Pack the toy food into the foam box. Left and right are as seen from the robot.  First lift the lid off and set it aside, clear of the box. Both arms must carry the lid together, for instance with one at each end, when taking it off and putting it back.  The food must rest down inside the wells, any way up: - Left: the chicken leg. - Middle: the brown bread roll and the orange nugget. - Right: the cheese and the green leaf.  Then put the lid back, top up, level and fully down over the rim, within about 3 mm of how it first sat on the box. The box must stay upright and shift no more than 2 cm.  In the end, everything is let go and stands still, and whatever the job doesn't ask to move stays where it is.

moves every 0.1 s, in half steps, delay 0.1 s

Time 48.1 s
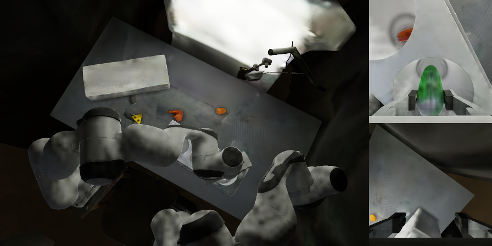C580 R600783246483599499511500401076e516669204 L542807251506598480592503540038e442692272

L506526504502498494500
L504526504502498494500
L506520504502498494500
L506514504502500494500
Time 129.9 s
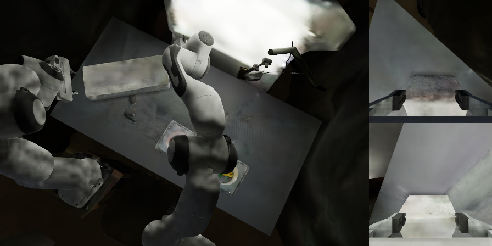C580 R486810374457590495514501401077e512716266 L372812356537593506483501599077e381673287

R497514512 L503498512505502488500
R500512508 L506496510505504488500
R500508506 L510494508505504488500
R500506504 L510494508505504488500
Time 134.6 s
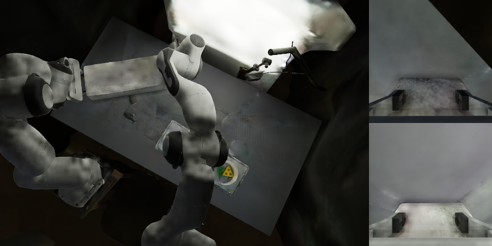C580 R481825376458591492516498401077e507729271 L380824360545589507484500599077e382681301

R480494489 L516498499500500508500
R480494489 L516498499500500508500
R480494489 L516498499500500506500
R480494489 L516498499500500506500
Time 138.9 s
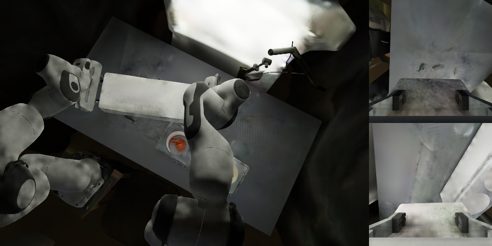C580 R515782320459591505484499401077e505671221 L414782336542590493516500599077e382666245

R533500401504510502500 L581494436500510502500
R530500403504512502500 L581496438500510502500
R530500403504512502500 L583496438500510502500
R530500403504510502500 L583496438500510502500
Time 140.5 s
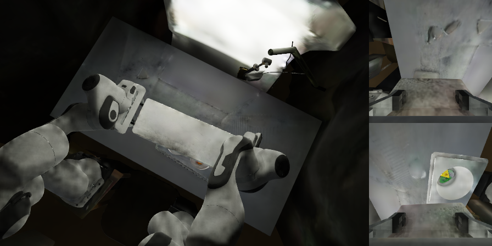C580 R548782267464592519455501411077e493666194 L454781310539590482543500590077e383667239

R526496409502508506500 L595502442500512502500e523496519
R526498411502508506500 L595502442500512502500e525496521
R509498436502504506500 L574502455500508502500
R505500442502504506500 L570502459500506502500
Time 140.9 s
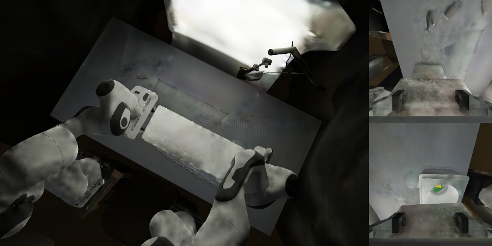C580 R556782255466592521449501414077e491666191 L465782304537590479549500587077e385666241

R502500450502502506500 L564504461500504502500
R502502450502502506500 L564504461500504502500
R498502460502500506500 L556504465
R491510468502500508500 L546510468500502500500
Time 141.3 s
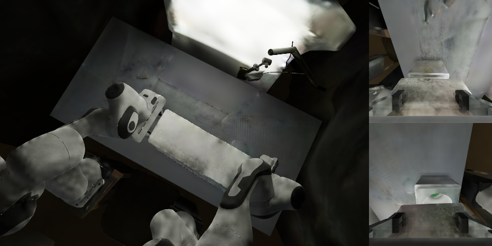C580 R559782249467592522446501416077e491666190 L471782301536590477552500585077e388666244

R487516477502498508500 L537518472
R485522481502496508500 L533522471
R485524485502496506500 L531522471
R485528485500496506500 L531518473
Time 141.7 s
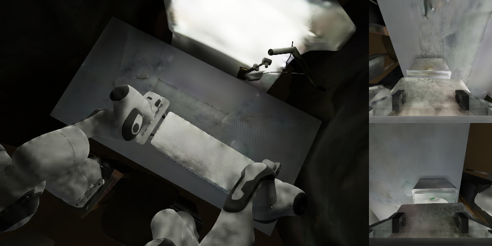C580 R560783246467592523445501416077e491666190 L473784299536590477552501585077e390666246

R487530487500496506500 L531516475502502500500
R487532487500496506500 L533514475
R486532489500496506500 L533512477
R486526491500498506500 L531508479
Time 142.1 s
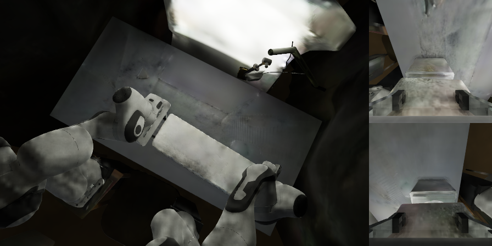C580 R561785245467591523445501416077e492666190 L473787298535591476553502585077e392666248

R484522493500498506500 L529504481
R482518495502496506500 L527500483
R482514497502496504500 L527496483
R482514497502496504500 L527496483
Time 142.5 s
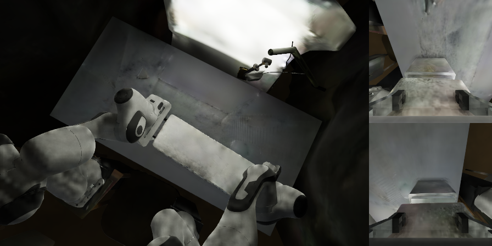C580 R561786244467591523445501416077e494666191 L474789298535590476553502585077e393666250

R482514497 L527496483
R482514497502496506500 L525496483
R482514497502496506500 L525496483
R482522497502498506500 L525504483
R482532499502498506500 L525510483
R482544499502498506500 L527522483
R482554499502496506500 L525528483
R482548501502498506500 L525524485
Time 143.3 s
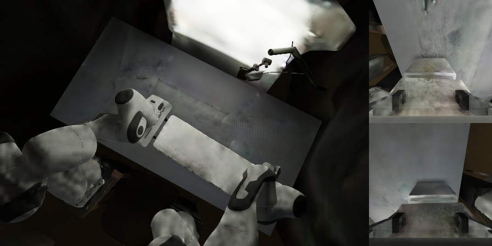C580 R561789243467592522445500416077e496666192 L474791297535590476553502585077e394666252

R482546503502498506500 L525520487
R482542505504498504500 L523514487
R482538507504498504500 L523510487
R480532505504498504500 L523506487
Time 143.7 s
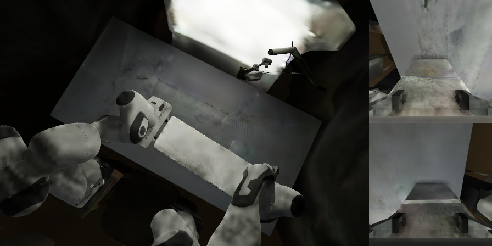C580 R562793243467592522445500416077e499666194 L475794297535590476553502585077e396666254

R480528503504498506500 L521506485
R478528501504498506500 L521508485
R478530501504498506500 L521510483
R476532499504498504500 L519512481
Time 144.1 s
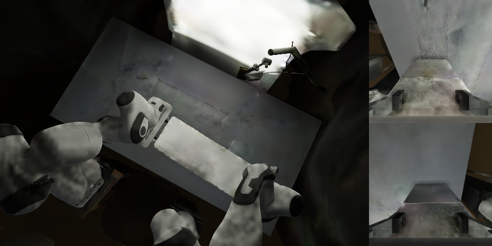C580 R562795243467592522445500416077e501666195 L475795297536590476553502585077e397666255

R476528501504498506500 L519512481
R476526501502496506500 L517512481
R476524501502496506500 L517510481
R476524501502496506500 L517510481
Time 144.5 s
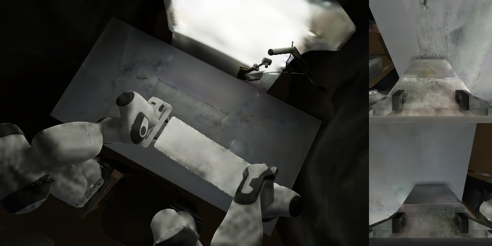C580 R562796243467592522445501416077e502666196 L475795297536590476553501585077e397667256

R476524501502498506500 L517510481
R476524501502498506500 L517508481
R476524501502498506500 L517508481
R476524501502498506500 L517508481
R486522493502498506500 L507508488
R497520488502498506500 L496506494
R511514478502498506500 L482502505
R527506469502496504500 L465500514
R535470470502496504500 L457472522
R541434472502496504500 L451444526
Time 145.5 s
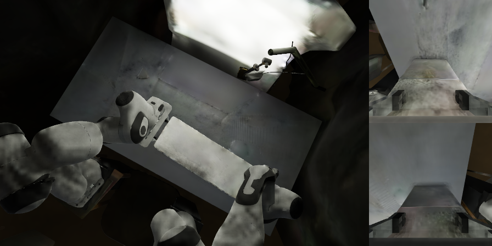C580 R563797241466591523445500417077e502666196 L474795298537590476553501585077e396666255

R537404476502496504500 L451410524
R533384479 L453386520
R519410483 L462408508506498504500
R507442484 L468438499506496504500
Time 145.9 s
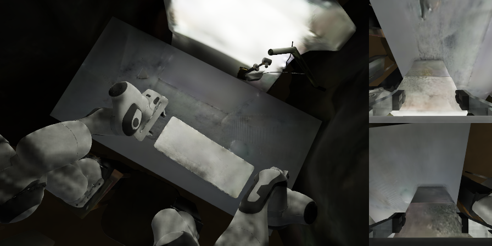C580 R569785239466591523446501416077e498666192 L471785303537589475555501584077e391666249

R497476486 L472472493504496504500
R495496486498500506500 L474494491502496506500
R495502486498500508500 L476500493502496508500
R495502486498500506500 L478500495502496506500
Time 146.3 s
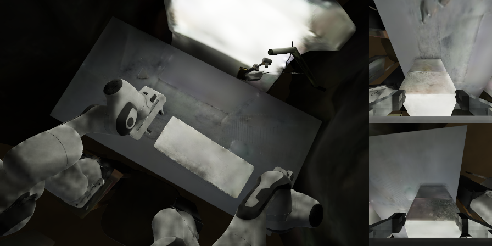C580 R570780239467591524446502416077e494666190 L469780303538589476555499584077e387666243

R495502486498500506500 L480498495502496506500
R497502486498500506500 L480498495502496506500
R497502486498500506500 L480498495502496506500
R497502486498500506500 L480498495502496506500
R497502486498500506500 L480498495502496506500
R497502486498500506500 L484496495502496504500
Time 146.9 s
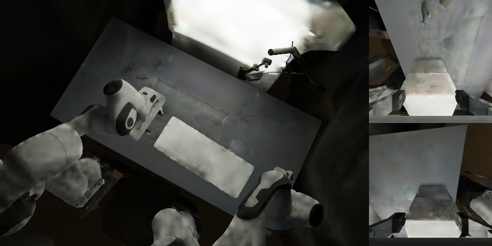C580 R570780239466591524446502416077e494666190 L468780303537590476555500584077e386666242

R499502488 L490496496
R500502492 L496496494
L500498494
L502498494
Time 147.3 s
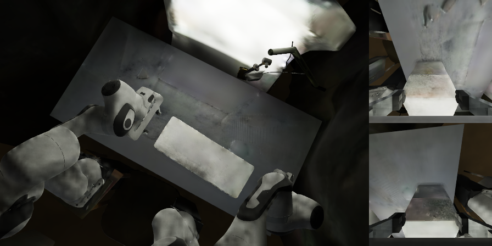C580 R569780237465591523446500416077e494666190 L467780303536590477553500585077e385666241

L502500494
L502500494
L502500494
L502500494
L504498496
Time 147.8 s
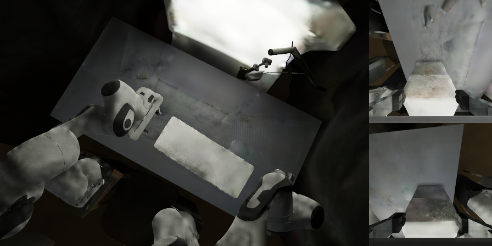C580 R569780237464591523446500416077e495666190 L466780303536590477553500585077e385667240

L502498496
hold
hold
hold
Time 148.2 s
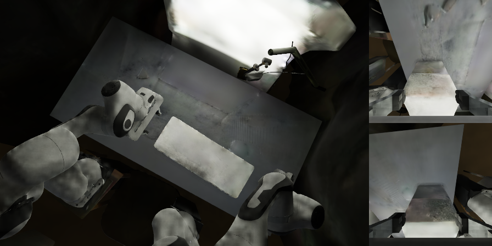C580 R569780237464591523446500416077e495666190 L467779302536590477554500584077e385667240

hold
hold
hold
hold
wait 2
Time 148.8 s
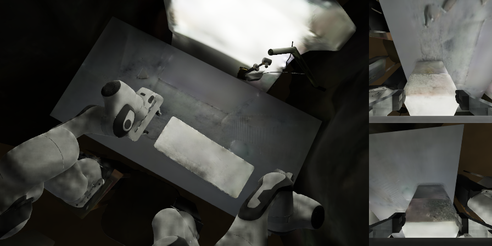C580 R569780237464591523446500416077e495666190 L467779302536590477554500584077e385667240

hold
hold
hold
hold
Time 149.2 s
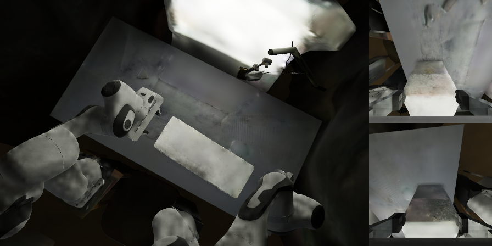C580 R569780237464591523446500416077e495666190 L467779302536590477554500584077e385667240

hold
hold
hold
hold
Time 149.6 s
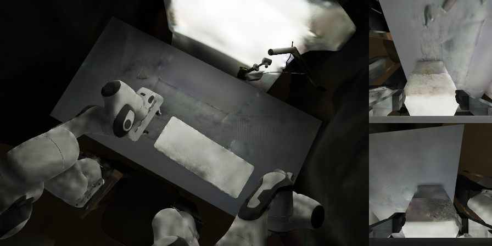C580 R569780237464591523446500416077e495666190 L467779302536590477554500584077e385667240

done
